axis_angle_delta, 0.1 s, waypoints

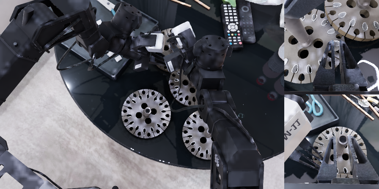R 523 135 121, 52 75 -41, 85 -49 17, 17. L 488 143 50, 44 -70 -56, -89 -44 -14, 8. Camera 142 -25 777, 29 21 -93, 58 -82 0

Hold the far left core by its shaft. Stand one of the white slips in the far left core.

right position: -0.1 0.1 -0.2; rotation: -0.05 0.65 0.76 0.6; gripper: 0.7
left position: -0.1 -0.1 -0.1; rotation: -0.14 0.45 0.88 0.7; gripper: 0.2
